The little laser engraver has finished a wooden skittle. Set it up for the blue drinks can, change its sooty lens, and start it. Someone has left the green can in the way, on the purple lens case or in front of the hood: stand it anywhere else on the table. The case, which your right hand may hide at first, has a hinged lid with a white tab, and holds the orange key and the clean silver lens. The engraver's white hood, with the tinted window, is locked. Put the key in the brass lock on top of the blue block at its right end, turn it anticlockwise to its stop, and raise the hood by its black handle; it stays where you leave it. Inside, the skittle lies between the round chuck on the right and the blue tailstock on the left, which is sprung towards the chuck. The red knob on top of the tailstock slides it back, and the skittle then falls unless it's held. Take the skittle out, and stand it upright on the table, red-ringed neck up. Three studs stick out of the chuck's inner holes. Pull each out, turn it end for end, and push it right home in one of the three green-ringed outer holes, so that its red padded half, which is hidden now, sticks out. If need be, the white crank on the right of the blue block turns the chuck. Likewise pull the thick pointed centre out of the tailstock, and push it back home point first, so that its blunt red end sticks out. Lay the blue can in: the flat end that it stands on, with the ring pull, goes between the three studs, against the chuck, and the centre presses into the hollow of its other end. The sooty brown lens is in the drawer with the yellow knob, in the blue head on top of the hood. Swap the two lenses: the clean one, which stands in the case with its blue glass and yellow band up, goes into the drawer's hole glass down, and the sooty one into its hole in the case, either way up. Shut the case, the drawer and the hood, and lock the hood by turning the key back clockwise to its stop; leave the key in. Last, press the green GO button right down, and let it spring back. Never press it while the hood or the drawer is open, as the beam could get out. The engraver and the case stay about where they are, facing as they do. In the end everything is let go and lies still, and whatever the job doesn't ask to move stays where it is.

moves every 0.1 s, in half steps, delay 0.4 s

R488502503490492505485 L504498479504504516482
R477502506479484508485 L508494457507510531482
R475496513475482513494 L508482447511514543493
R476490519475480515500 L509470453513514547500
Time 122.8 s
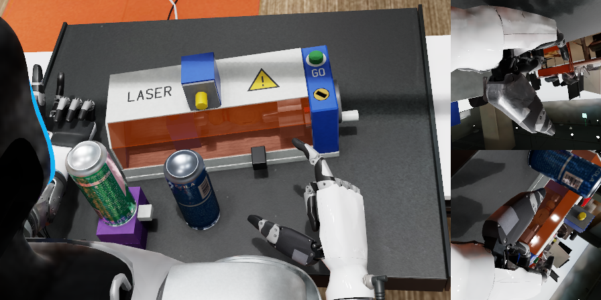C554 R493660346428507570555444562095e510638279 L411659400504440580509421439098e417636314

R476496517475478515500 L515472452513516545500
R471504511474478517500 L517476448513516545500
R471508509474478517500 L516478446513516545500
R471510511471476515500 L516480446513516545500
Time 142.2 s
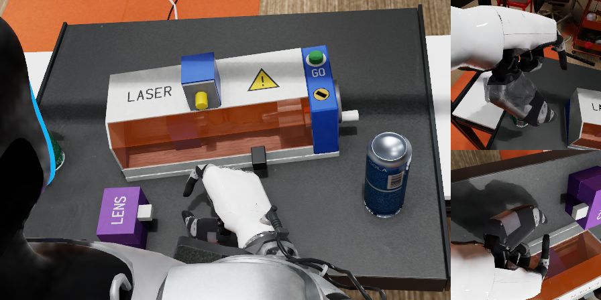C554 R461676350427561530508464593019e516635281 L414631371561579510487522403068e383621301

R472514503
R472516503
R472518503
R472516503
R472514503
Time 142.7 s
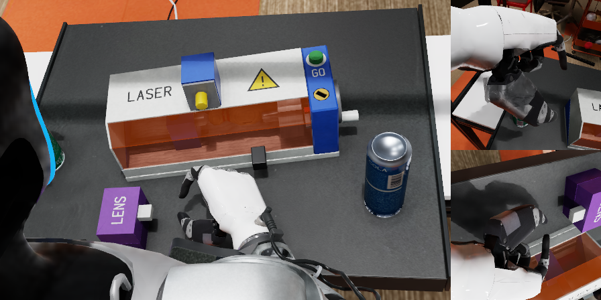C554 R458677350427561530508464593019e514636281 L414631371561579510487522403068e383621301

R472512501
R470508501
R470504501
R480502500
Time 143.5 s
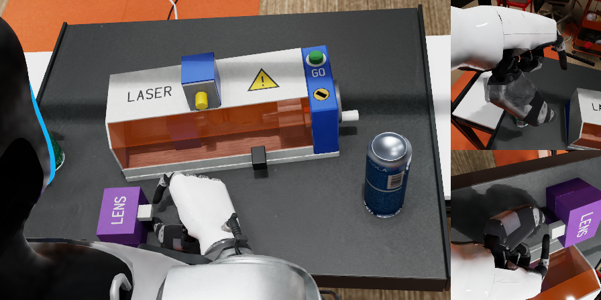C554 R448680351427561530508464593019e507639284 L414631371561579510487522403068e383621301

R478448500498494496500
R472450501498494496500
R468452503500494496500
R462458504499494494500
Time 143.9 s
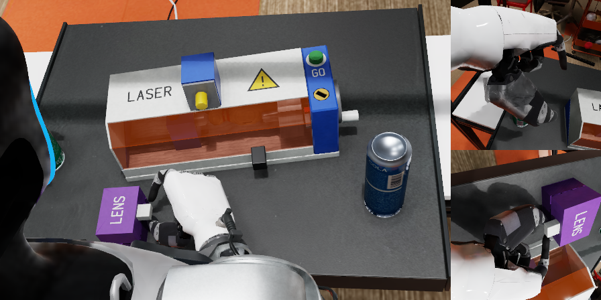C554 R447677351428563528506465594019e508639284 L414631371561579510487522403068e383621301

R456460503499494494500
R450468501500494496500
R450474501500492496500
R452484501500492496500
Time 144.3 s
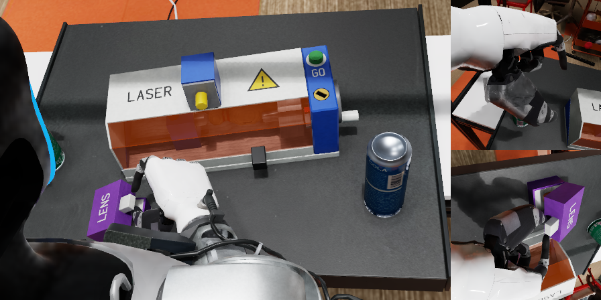C554 R442670351429566524501468595019e507639285 L414631371561579510487522403068e383621301

R456490501500494496500
R462494500500496496500
R476498499
R480500498500496496500
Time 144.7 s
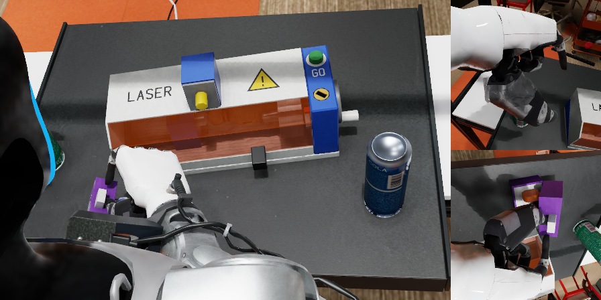C554 R435665352430569520497469595019e503640289 L414631371561579510487522403068e383621301

R480500498
R476500501
R476500501500496498500
R476500501
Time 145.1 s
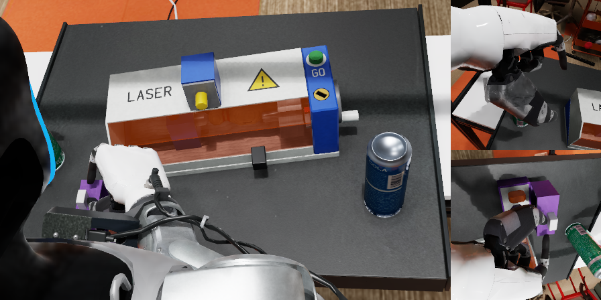C554 R430665352431570518495470595019e499640292 L414631371561579510487522403068e383621301

R478498500
R484498500
R488496499
R492494499
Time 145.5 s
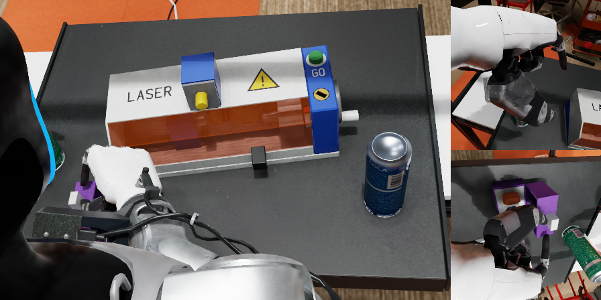C554 R427666352432571517493471595019e497640293 L414631371561579510487522403068e383621301

R492494499
R492494499
R492494499
R494494501
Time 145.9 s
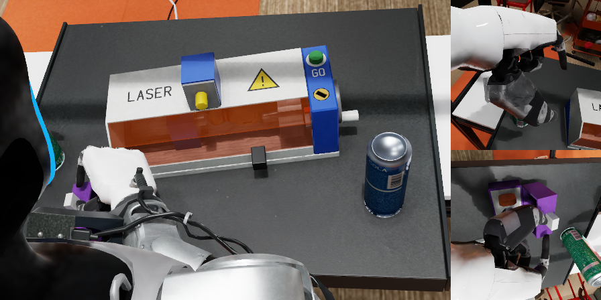C554 R426666352432571516493471596019e496640294 L414631371561579510487522403068e383621301

R496494500
R496496500
hold
hold
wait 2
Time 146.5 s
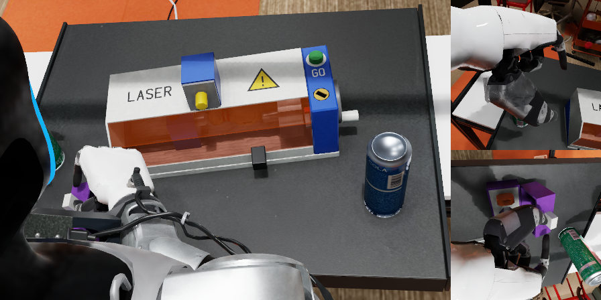C554 R425666352432571516492471595019e496640294 L414631371561579510487522403068e383621301

R524492495494500499500
R547484489488502497500
R554492482479506494500
R546506479473510495500
R540520480473510493500
R531518487481508494500
R523520490487508495500
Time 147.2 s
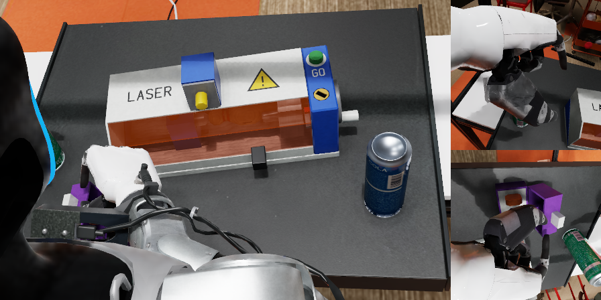C554 R431664350433573512492476597019e499640294 L414631371561579510487522403068e383621301

R517522488492506497500
R513522487492504497500
R509518487494504497500
R511520489494504497500
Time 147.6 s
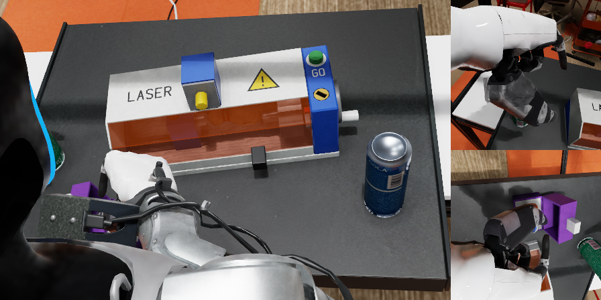C554 R435667347436577506495488599019e500639293 L414631371561579510487522403068e383621301

R509520487494504497500
R509518489
R509518489496504496500
R507514493
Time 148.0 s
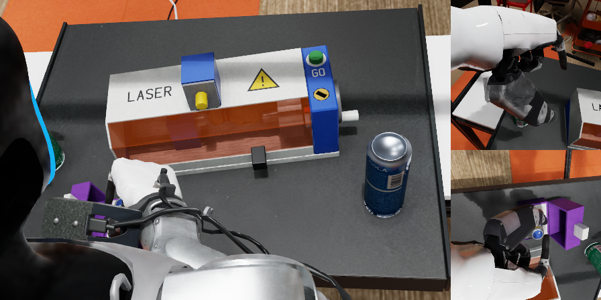C554 R436670345437578505497492600019e500640292 L414631371561579510487522403068e383621301

R506510495
R506508497
R506508497
R506506497
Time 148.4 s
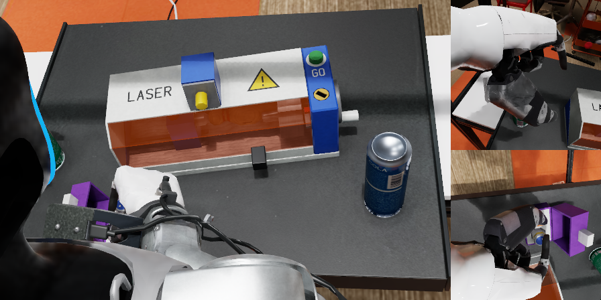C554 R437671344438578504498493600019e500640291 L414631371561579510487522403069e383621301

R506506497
R504504498
R504504498
R504502500
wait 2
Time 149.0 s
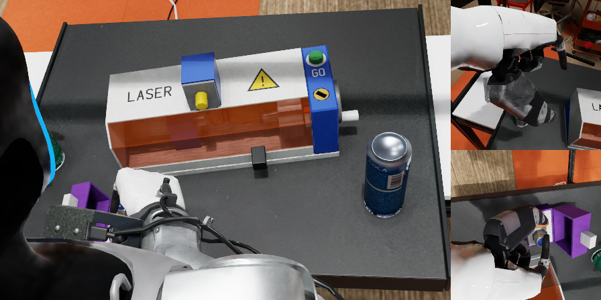C554 R437672344438579504499494600019e500640291 L414631371561579510487522403069e383621301

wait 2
R500506500
R498510500
R498512500
R500516498
R498516498
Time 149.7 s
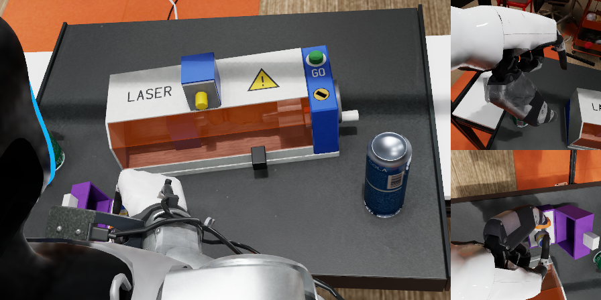C554 R437672343439579504499494600018e500640290 L414631371561579510487522403069e383621301

R498514498
R498516498498498502500
R498516498
R498514498
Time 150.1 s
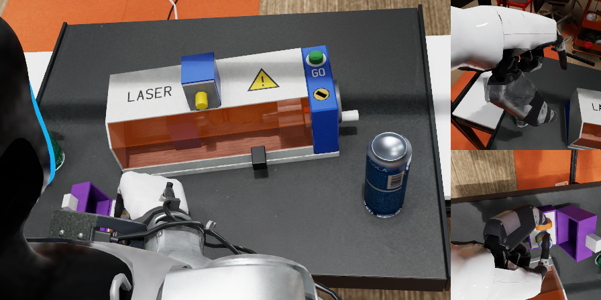C554 R438674343439579505499493600018e500640289 L414631371561579510487522403069e383621301

R500510498
R500506498
R500504498
R500504498
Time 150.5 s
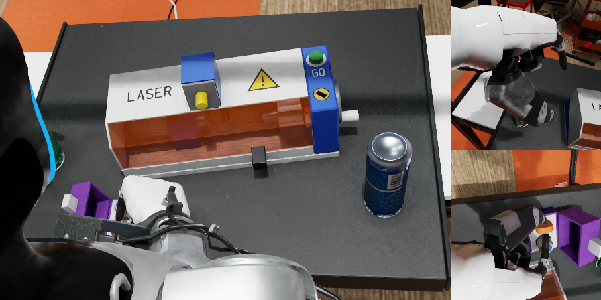C554 R438677343438579504498493600018e501640289 L414631371561579510487522403069e383621301

R500504498
hold
hold
hold
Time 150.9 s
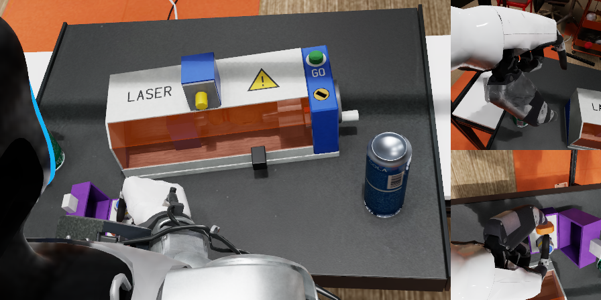C554 R438677343438579504498494600018e501640289 L414631371561579510487522403069e383621301

hold
R500500500500500500483
R500500500500500500483
R500500500500500500495
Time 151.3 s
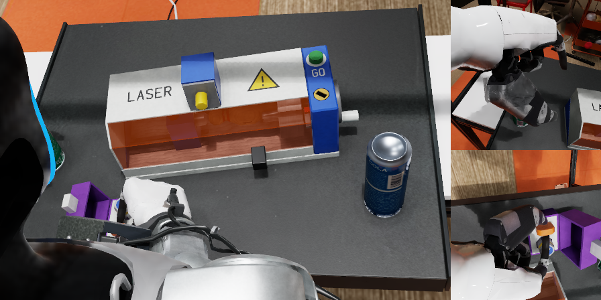C554 R438677343438579504498494600018e501640289 L414631371561579510487522403069e383621301

R500500500500500500495
R500500500500500500495
hold
hold
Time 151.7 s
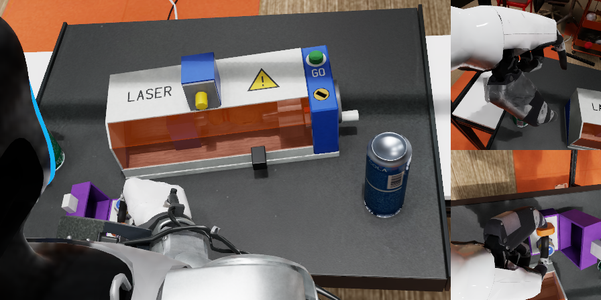C554 R438677343438579503498494600009e501640289 L414631371561579510487522403069e383621301

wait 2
R500476500
R500452498
R513434505500502500495
R527434509500504500495
R546442519498508500495
R559446528500512500495
R562452532502514500495
R564454532502514500495
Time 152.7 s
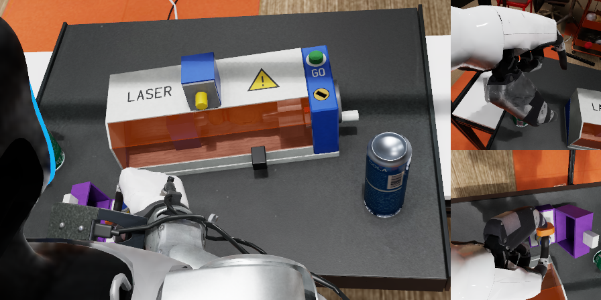C554 R439669343438579503499496600009e502639291 L414631371561579510487522403069e383621301

R568454535502514500495
R570452537502516502495
R549464527502512502495
R549464525502512502495
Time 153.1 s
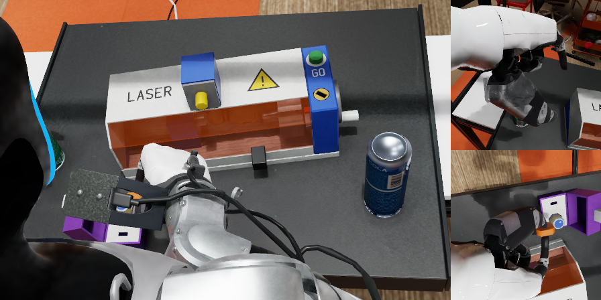C554 R449662347439579505505498600009e508637294 L414631371561579510487522403069e383621301

R559462530502514500495
R572456535502516500495
R551464527502512502495
R553464527502512502495e514492497
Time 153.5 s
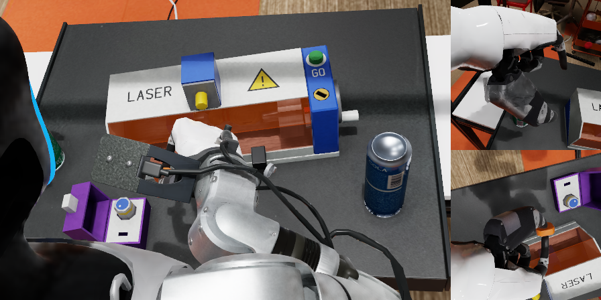C554 R459657351439579509512498599009e513633295 L414631371561579510487522403069e383621301

R563462530504514500495e514490497
R582458538506518497495
R564470532504516498495
R561474530502516500495
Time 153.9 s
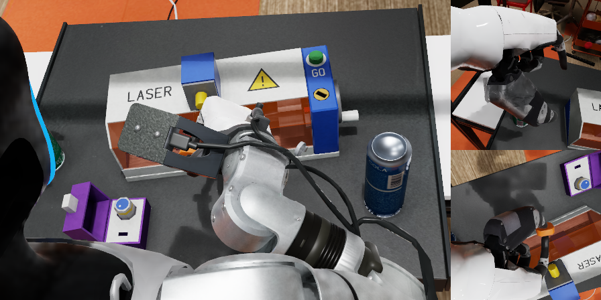C554 R468652354439578512519500598009e517631295 L414631371561579510487522403069e383621301

R568476533502518498495
R583470544504520498495
R560478532502516500495
R560482538504516500495
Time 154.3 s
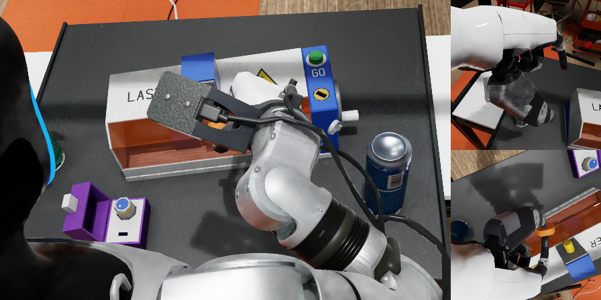C554 R478647359440578517526499596009e520629295 L414631371561579510487522403069e383621301

R567484545504518500495
R580486554506522497495
R561484542506516497495
R556490538506516499495
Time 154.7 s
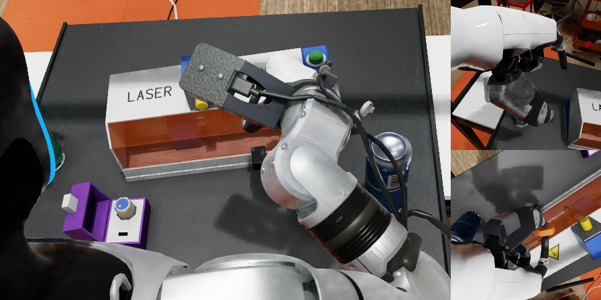C554 R488645363442579522535499594009e522627295 L414631371561579510487522403069e383621301

R555490541506516499495
R555492542506516499495
R546490535504514500495
R537490528504510500495
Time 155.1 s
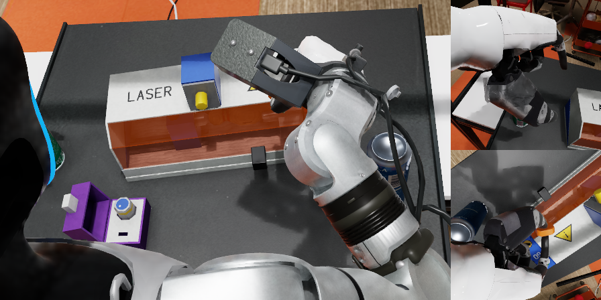C554 R497645370445579528543498590009e522627296 L414631371561579510487522403069e383621301

R531492525504508500495
R524496522506506499495
R520496518506506499495
R520494516506506499495
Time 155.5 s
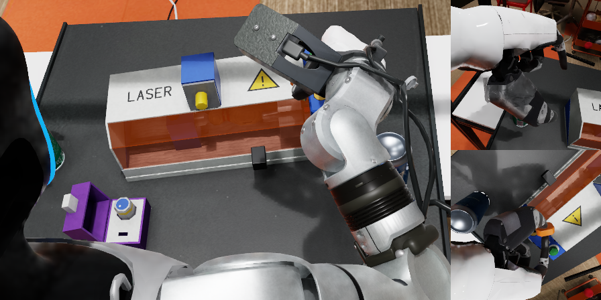C554 R504647375447579532549498587009e522626297 L414631371561579510487522403069e383621301

R522498514504506500495
R522500514504506502495
R517498512504506502495
R515494510
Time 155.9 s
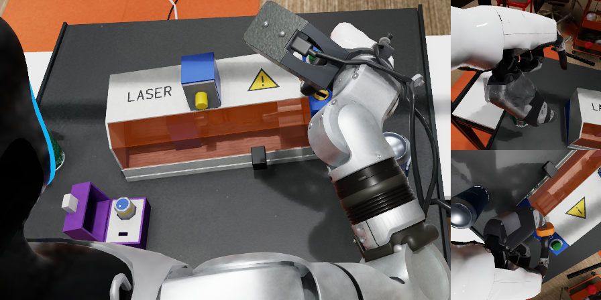C554 R506648377448579533551497586009e521627297 L414631371561579510487522403069e383621301

R513490507
R511488507
R509486507
R509486507
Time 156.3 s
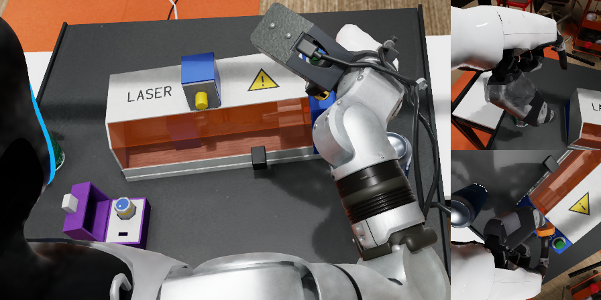C554 R508650378448578535552497585009e520627297 L414631371561579510487522403069e383621301

R509488505
R506492503
R504494504
R502496502
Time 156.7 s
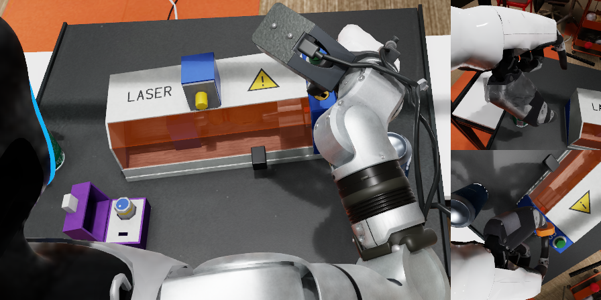C554 R508649378449578535553496585009e520627297 L414631371561579510487522403069e383621301

hold
hold
hold
hold
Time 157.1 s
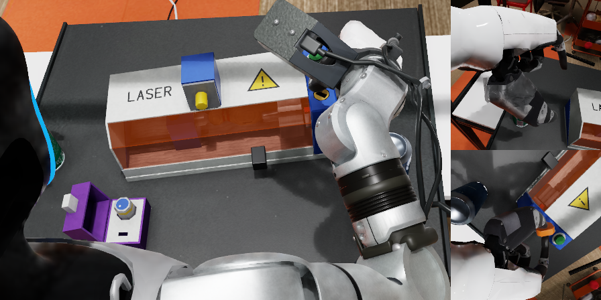C554 R509648379449578536553496585009e521627297 L414631371561579510487522403069e383621301

R502500498504500500495
R501502494506502499495
R502508496506502499495
R496514498
R498514500
R500518500
R500522498
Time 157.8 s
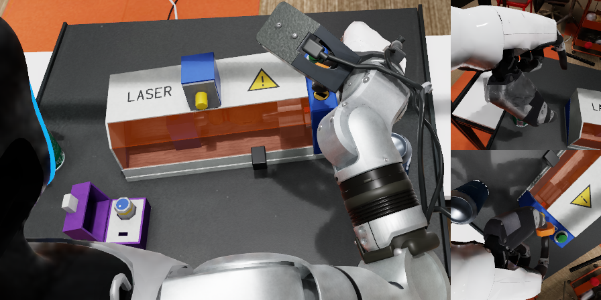C554 R510649378450577539555494584009e520628296 L414631371561579510487522403069e383621301

R500520498
R498520498
R498520498
R500520498
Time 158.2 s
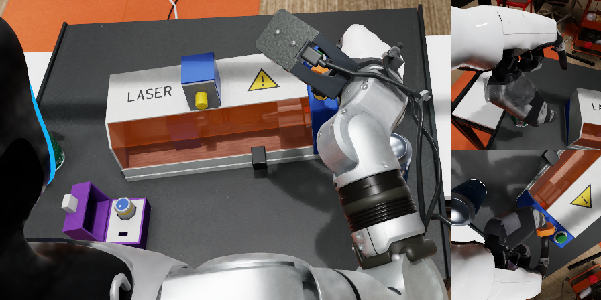C554 R510650378450577540554492583009e520629296 L414631371561579510487522403069e383621301

R500522498
R500500500500500500495
hold
hold
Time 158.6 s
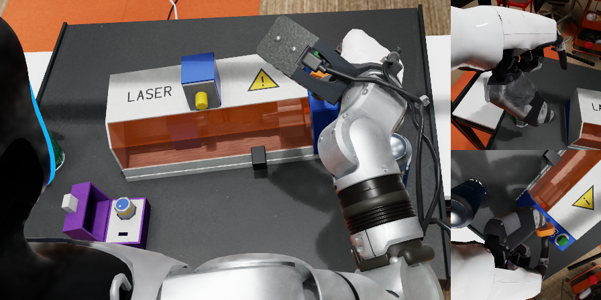C554 R509652379450577540554492584009e519629295 L414631371561579510487522403069e383621301

hold
hold
R498506500
R498514500
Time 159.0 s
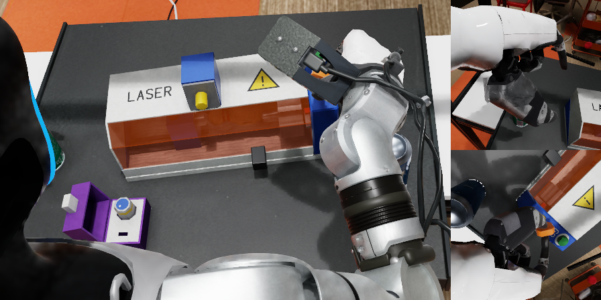C554 R510652379450577540554492584009e519629295 L414631371561579510487522403069e383621301

R498516498
R498520498
R498522498
R498520498
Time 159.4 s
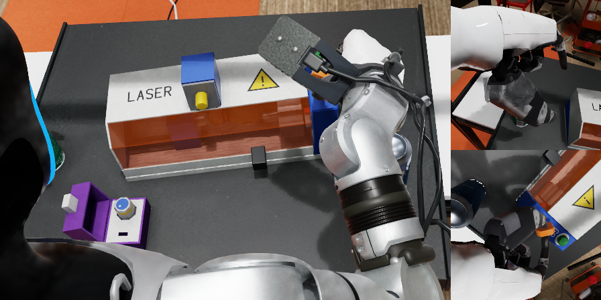C554 R510652379450577540554492584009e519629295 L414631371561579510487522403069e383621301

R500518498
R500518498
R500516498
R500512498
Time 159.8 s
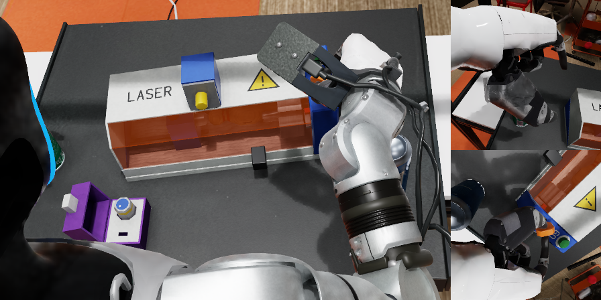C554 R509654379450577540554491584009e519630295 L414631371561579510487522403069e383621301

R500510498
R498508498
R498506498
R498504498
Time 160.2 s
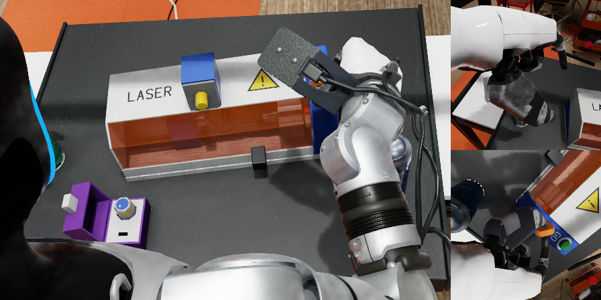C554 R509655379450577540553491584009e518630294 L414631371561579510487522403069e383621301

R500504498
R500504498
hold
hold
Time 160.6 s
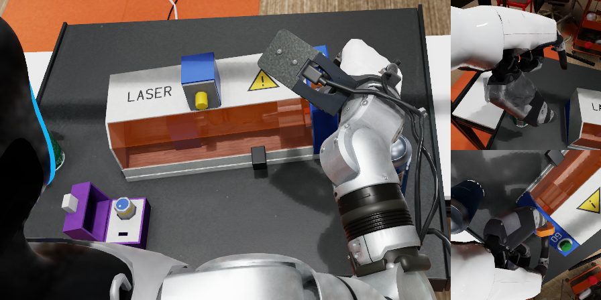C554 R509656379450577540554491584009e518631294 L414631371561579510487522403069e383621301

hold
R498500500493492489495
R498500500486482477495
R500500500481476468495
R502500500482476466495
R502500500484474463495
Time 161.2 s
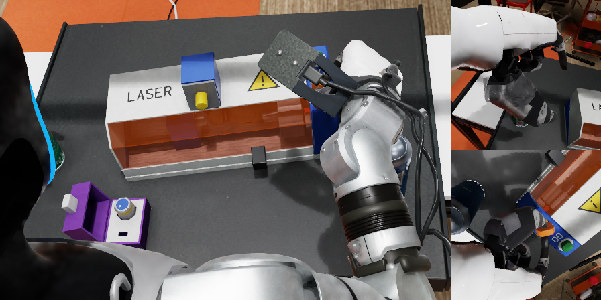C554 R509656379450578539553492584009e519629295 L414631371561579510487522403069e383621301

R502500500486472463495
R502500502488470465495
R502500502488470465495
R502500502490468467495
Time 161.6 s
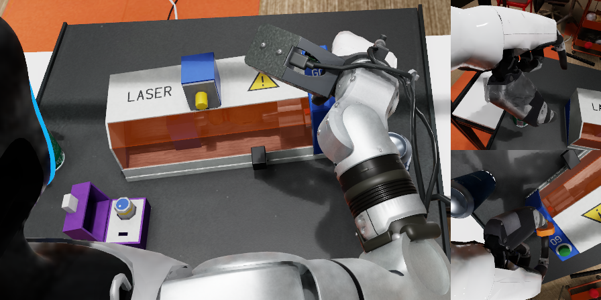C554 R509656379461589523539493592009e522624300 L414631371561579510487522403069e383621301

R502500502492466467495
R502500502495464470495
R500500502497462472495
R500500502499460474495
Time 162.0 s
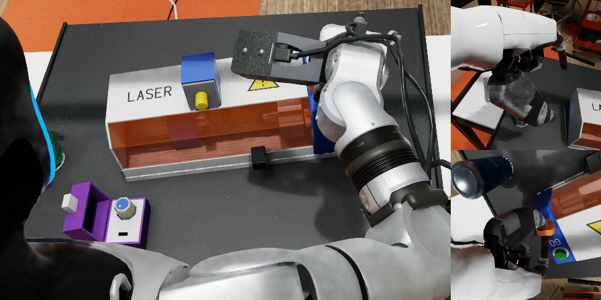C554 R509656379477597511520494598009e523619303 L414631371561579510487522403069e383621301

R500498502499458476495
R500498502500456482495
R500498502501456486495
R500498502501456492495
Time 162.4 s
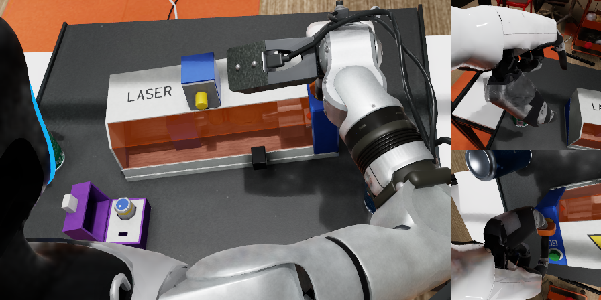C554 R509656379491600505497495600009e525615306 L414631371561579510487522403069e383621301

R500498502502456496495
R498498502502456500495
R500498502502456502495
R500498502500472504495
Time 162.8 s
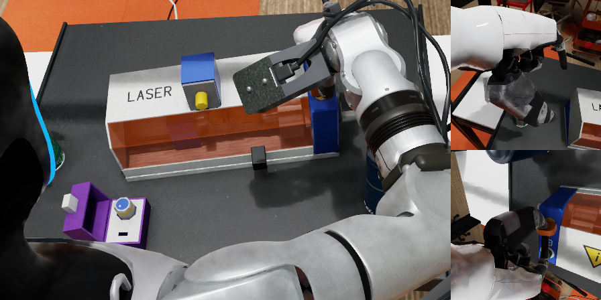C554 R509656379501600504469496595009e525611307 L414631371561579510487522403070e383621301

R500498502500488502495
R498498502
R496498504
R496498504
